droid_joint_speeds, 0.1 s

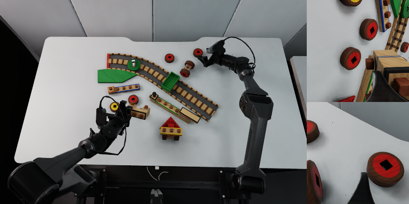R joints -5 156 -121 75 41 -103, 639 -217 39, 63 59 -51, 68 -74 -1, 65. L joints -38 77 -23 -82 -14 -28, 273 150 134, 63 -27 -73, 73 -12 68, 31. Camera -5 37 954, 37 1 -93, 2 -100 0

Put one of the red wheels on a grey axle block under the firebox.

[0.05, 0.23, -0.39, -0.25, 0.06, 0.32, 0.35, 0.00, 0.00, 0.00, 0.00, 0.00, 0.00, 0.85]
